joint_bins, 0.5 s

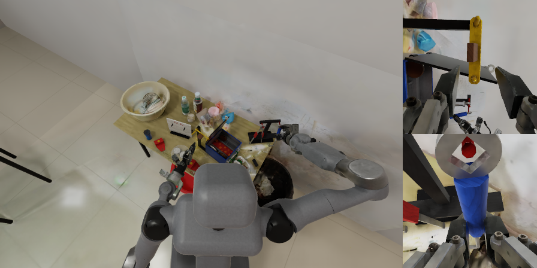R joints -103 -27 40 98 117 -14 9, 572 -418 154, 61 7 -79, 10 -99 -1, 18. L joints 91 -67 -24 -129 -105 7 -4, 437 110 240, 90 -43 0, -1 0 100, 40. Camera -101 48 1292, 51 2 -86, 2 -100 -1

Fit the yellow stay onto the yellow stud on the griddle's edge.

112 130 134 126 121 155 129 9 128 128 128 128 128 128 128 115
